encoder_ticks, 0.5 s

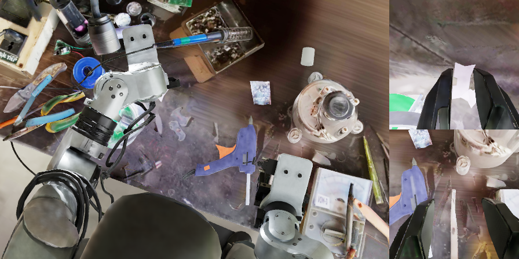R joints -23 -52 43 -38 82 27 -60, 232 -114 89, 66 8 -75, 12 -99 0, 44. L joints -40 18 -2 19 -85 46 77, 308 162 18, 25 15 -96, 57 -82 2, 19. Camera 111 -7 1017, 14 6 -99, 39 -92 0
1783,1453,2532,1614,2985,2360,1363,44,1594,2253,2026,2260,1076,2574,2924,19

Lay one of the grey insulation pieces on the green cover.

1783,1453,2532,1614,2985,2360,1363,44,1619,2151,2064,2190,1069,2445,3021,13
